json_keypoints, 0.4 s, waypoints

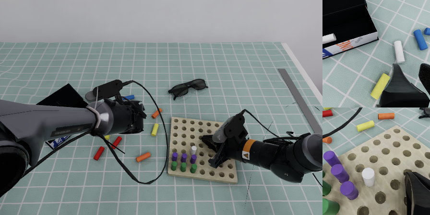R 331 -114 25, 58 60 -55, 71 -70 -1, 0. L 397 153 49, 58 30 -76, 48 -88 2, 29. Camera 25 32 554, 63 -2 -78, -2 -100 2
{"right": {"points": [261.6, -185.4, 91.6, 324.0, -106.6, 25.3, 338.3, -120.5, 25.2]}, "left": {"points": [327.7, 116.6, 140.3, 408.7, 131.5, 49.6, 384.8, 174.7, 48.8]}}

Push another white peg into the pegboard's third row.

{"right": {"points": [261.3, -185.4, 90.5, 322.2, -107.6, 21.6, 336.5, -121.5, 21.4]}, "left": {"points": [336.0, 118.2, 134.4, 417.3, 134.3, 44.0, 392.0, 178.0, 43.1]}}
